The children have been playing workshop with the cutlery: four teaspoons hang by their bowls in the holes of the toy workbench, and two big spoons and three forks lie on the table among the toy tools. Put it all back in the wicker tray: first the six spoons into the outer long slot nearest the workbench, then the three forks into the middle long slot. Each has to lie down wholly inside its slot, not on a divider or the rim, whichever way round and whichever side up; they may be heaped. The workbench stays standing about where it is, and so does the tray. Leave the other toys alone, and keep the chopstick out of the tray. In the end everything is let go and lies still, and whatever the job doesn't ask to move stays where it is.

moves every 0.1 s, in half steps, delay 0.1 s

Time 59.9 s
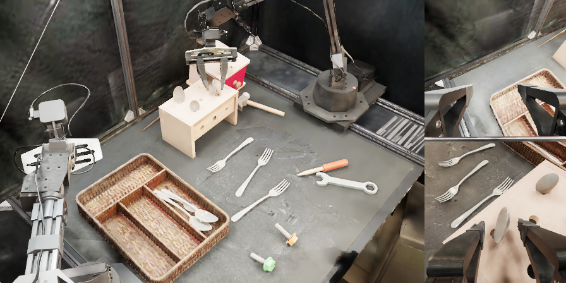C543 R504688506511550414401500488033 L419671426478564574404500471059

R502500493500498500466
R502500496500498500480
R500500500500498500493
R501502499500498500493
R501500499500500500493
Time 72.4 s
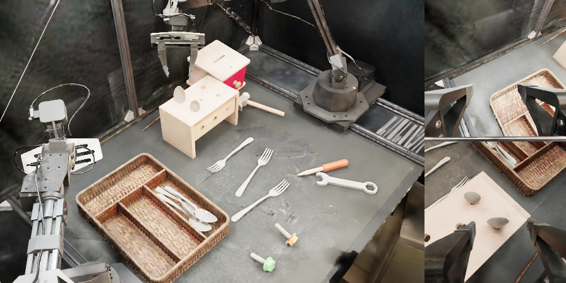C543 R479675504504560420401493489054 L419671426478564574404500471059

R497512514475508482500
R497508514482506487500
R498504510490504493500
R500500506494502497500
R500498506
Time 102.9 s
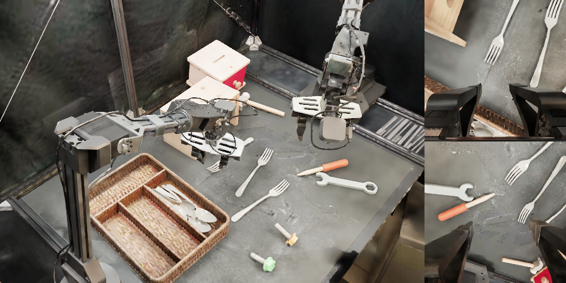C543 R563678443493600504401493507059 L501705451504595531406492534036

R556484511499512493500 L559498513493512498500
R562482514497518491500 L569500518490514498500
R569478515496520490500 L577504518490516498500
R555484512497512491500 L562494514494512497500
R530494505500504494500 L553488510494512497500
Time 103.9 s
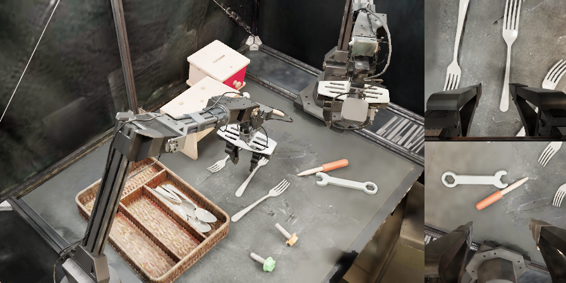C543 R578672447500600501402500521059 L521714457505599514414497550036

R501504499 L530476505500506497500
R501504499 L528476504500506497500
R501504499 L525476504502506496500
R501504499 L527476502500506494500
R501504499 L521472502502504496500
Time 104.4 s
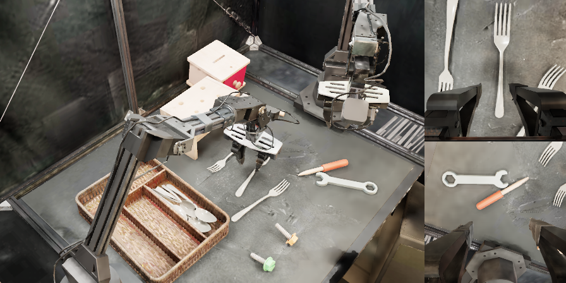C543 R579672447501600501402500521059 L525716458505599511415498553036

L517468501
L514466501503502494500
L511468500503502494500
L511468500504502496500
L511468500504502496500
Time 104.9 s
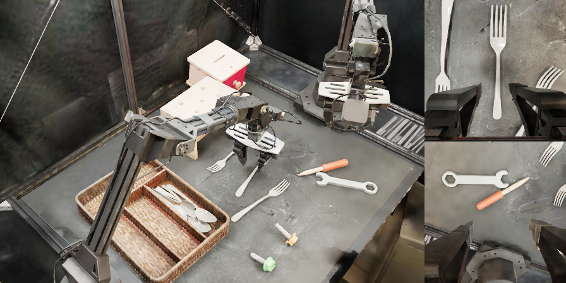C543 R579672447501600502402500521059 L526716458505599510416499554036

L510470502504502496500
L508472500504502496500
L506476503
L503484503
L503494500
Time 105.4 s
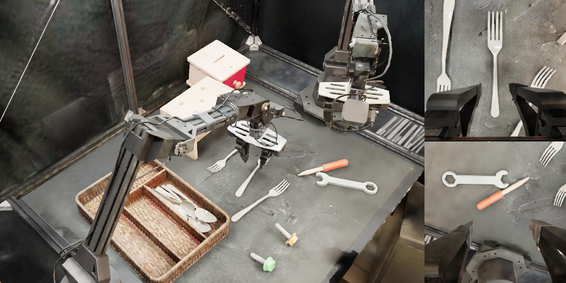C543 R579672447501600502402500521059 L528713458507599512416500555036

hold
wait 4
L496524498500498500500
L493546498
L492564497
L490572495
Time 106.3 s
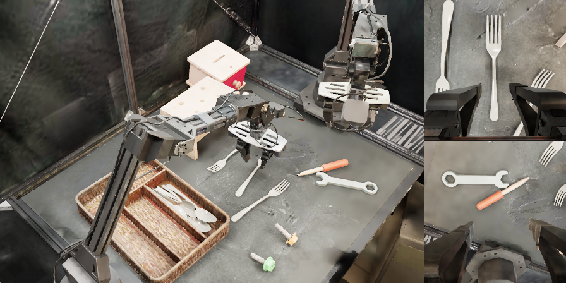C543 R579672447501600502402500521059 L529714459509599514417500555036

L489570494494496503500
L488564492494496505500
L486552494494496505500
L485546492494498505500
L485540492494498505500
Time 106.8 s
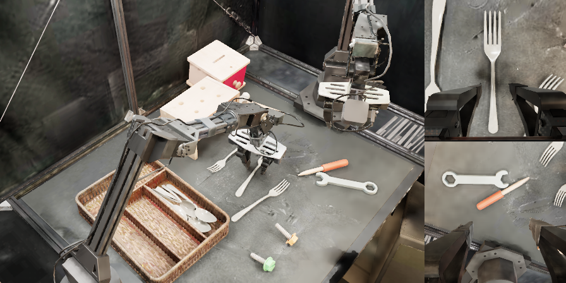C543 R579672447501600502402500521059 L529720459510598514416500555036

L485536492494498505500
L485534492494498505500
L485532492494498505500
L485532492494498505464
L487526495496498504464
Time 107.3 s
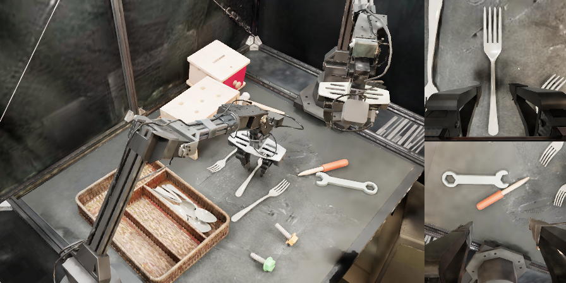C543 R579672447501600502402500521059 L529722459509599513416500555029

L492514497499498501478
L494508500499498501494
L494508500499498501494
L494508500499498501494
L494496497
L494482497
L493458495
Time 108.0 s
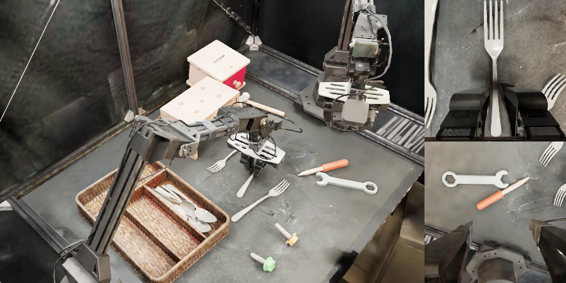C543 R579672447501600502402500521059 L528724458508599512416500554006

L494432497
L499408501
L504392504506500495494
L508414509507500493494
L510438510507500493494
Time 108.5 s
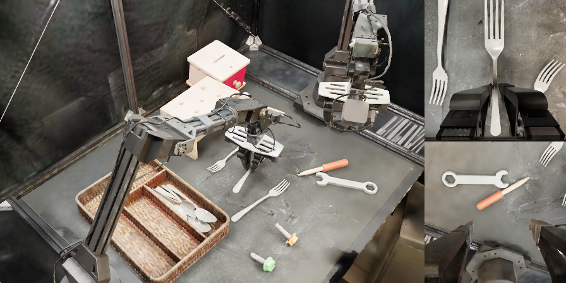C543 R579672447501600502402500521059 L525715456505599509416499554006

L510460510506502495494
L510464510506502495494
L511464512506500495494
L512464510506500495494
L508470509506500495494
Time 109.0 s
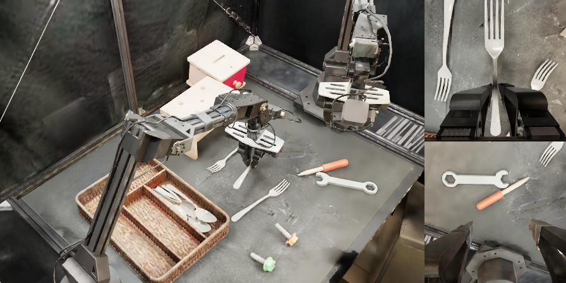C543 R579672447501600502402500521059 L526712456506599510416499554006

L504482504
L504492502
hold
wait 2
L483498488500486500494
L467498476500470500494
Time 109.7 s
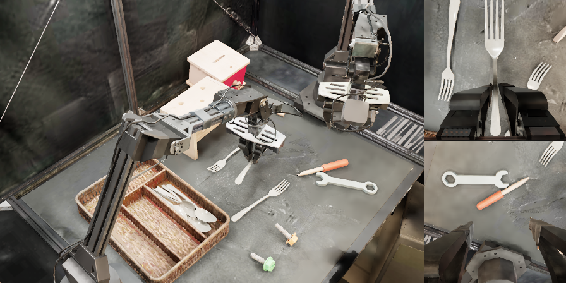C543 R579672447501600502402500521059 L526709457508599512415500552006

L448492458499460501494
L437488450499458501494
L434482447497460503494
L433480445497462503494
L446488457497472503494
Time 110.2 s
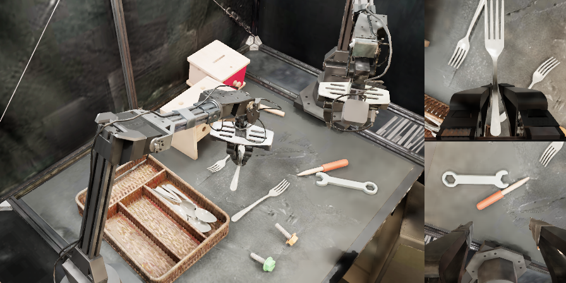C543 R579672447501600502402500521059 L516703449505599515403501525006

L444488457496472504494
L439486452496470504494
L442488455497472506494
L438488454497472506494
L434488449494468505494
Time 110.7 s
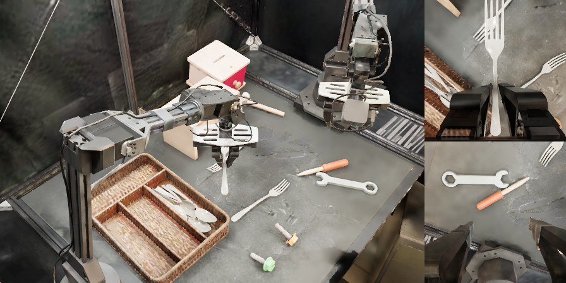C543 R579672447501600502402500521059 L506696441502599516400502502006

L439492452494472505494
L437494452494470505494
L433496448494466505494
L439502455493472507494
L437506452493470507494
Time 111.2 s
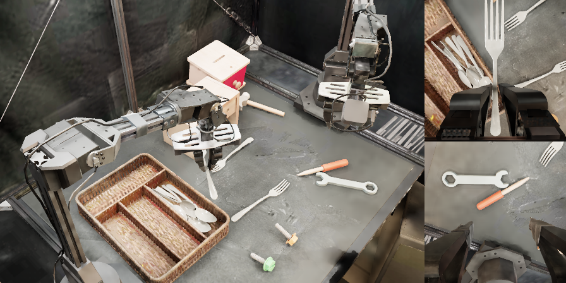C543 R579672447501600502402500521059 L495689431500599517402503478006

L430510448493464507494
L444516457493472507494
L445526458493470507494
L437534452493464507494
L434550449491458508494
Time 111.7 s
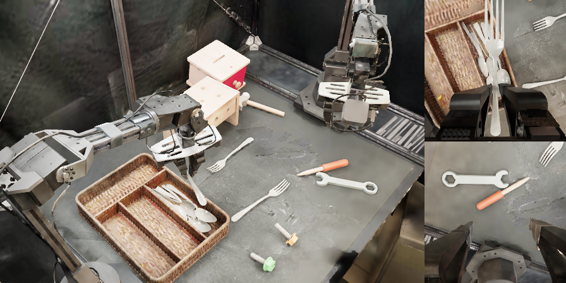C543 R579672447501600502402500521059 L484687423497599516411504455006

L435564451491456508494
L445584458491464508494
L453594464493474507494
L460592469491480508494
L467594473491488508494
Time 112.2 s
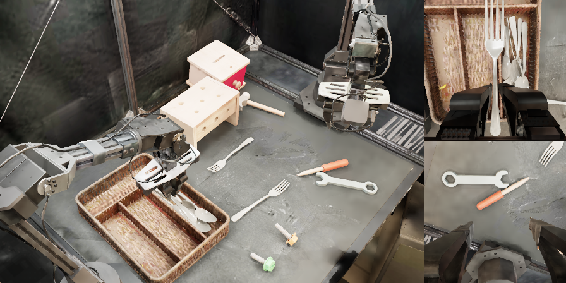C543 R579672447501600502402500521059 L475697415493599514426504433006

L473594476493496510494
L477590478491500508494
L478580479490500510494
L478564479490498510494
L479558481490498510494
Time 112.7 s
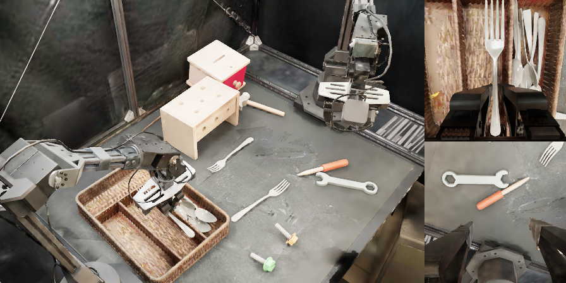C543 R579672447501600502402500521059 L473710414493599515428505430006

L481552482490500510494
L479552481490500510494
L478550479490498510494
L480546478490498510494
L481544479490500510494
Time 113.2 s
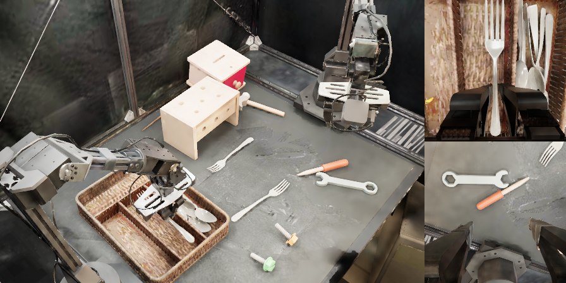C543 R579672447501600502402500521059 L472715414493599515428505430006

L480546478490500510494
L480544478490500510494
L480536478490500510494
L480530478490498510494
L480528478490498510494
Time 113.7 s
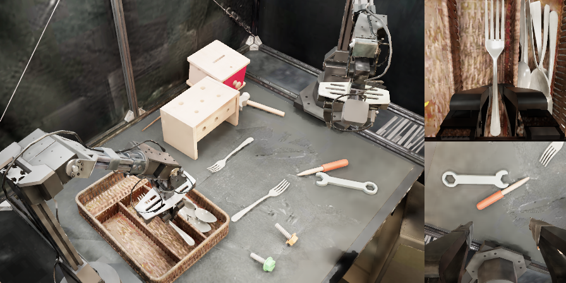C543 R579672447501600502402500521059 L472718414493599515428505431006

L481528477490500510494
L481528477490500510494
L484520482493500507494
L490512490496500504494
L496506496
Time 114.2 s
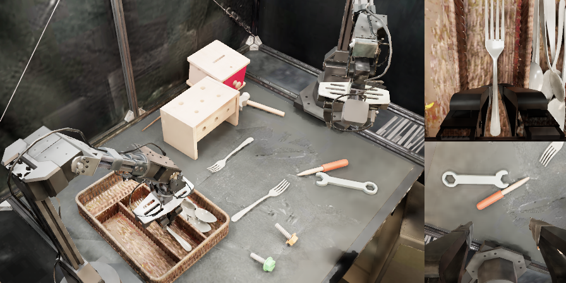C543 R579672447501600502402500521059 L470721412490599511428500430006

hold
hold
hold
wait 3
L500500500500500500514
L500500500499498499509
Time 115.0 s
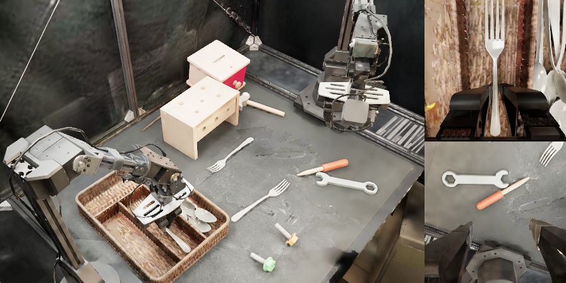C543 R579672447501600502402500521059 L470721412489599511428499430007

L500500500499500499506
hold
hold
hold
R505500526 L501474499
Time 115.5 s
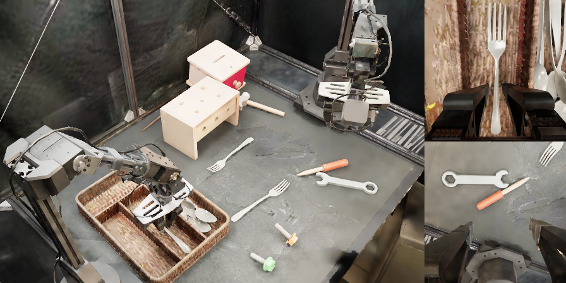C543 R579672447501600502402500521059 L470721411489599510429499430015

R514500553 L501446499
R517498574 L504438504501506499500
R518498581 L511444509503512497500
R517498577 L512452510503516497500
R512500549 L522460515500526497500
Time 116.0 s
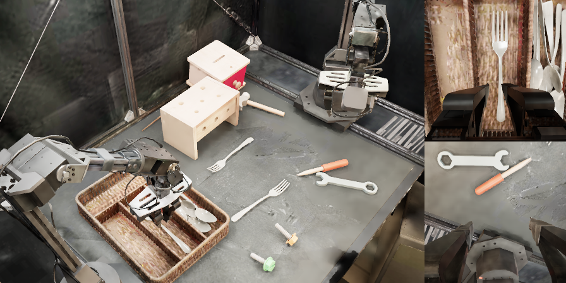C543 R582672459501600502402500521059 L469713410488599509426497433015

R505502523 L531464515500536497500
R501502507 L543468520500540497500
R501502504 L552472523500542497500
L561476525497544497500
L568476529497544497500
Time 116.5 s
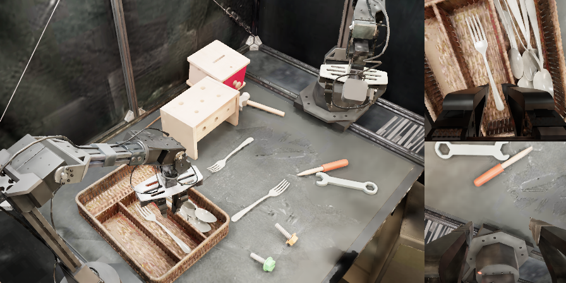C543 R583672463501600501402500521059 L475708413491599509410496457015

L577480530497542497520
L581482531500542497520
L586484534500542497512
L589484534499544496500
L592486535499544496500
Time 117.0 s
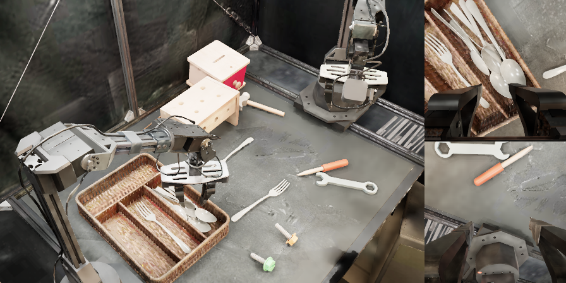C543 R583672464501600502402500521059 L489706419494600507401495489034

L593488536499542496500
L568488524502526496500
L568488524502526496500
L578488528502534496500
L563488524502526496500
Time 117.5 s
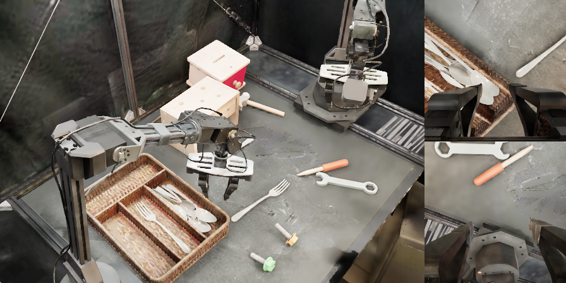C543 R583672464501600502402500521059 L503706425495600505401495516034

L566490521500528494500
L574492527499534496500
L585492530500542494500
L584494526500542494500
L560490518500528494500
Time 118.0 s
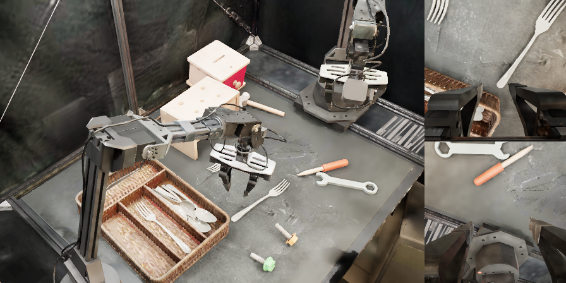C543 R583672464501600502402500521059 L516708430496600503409495541034

L553490516500526494500
L552488517502528493500
L549488515502528493500
L545490513502526493500
L539490510502524493500
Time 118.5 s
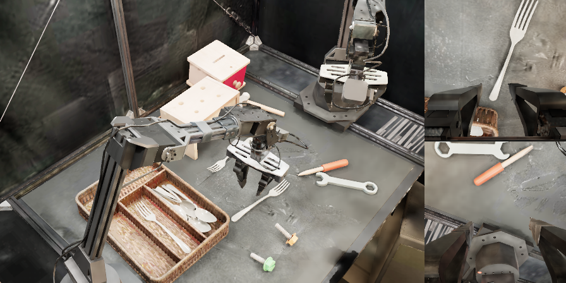C543 R583672464501600502402500521059 L524711433497600501420497560034

L536488510503522494500
L535484508503520494500
L531486507502522493500
L528490507502524493500
L527492505502526493500
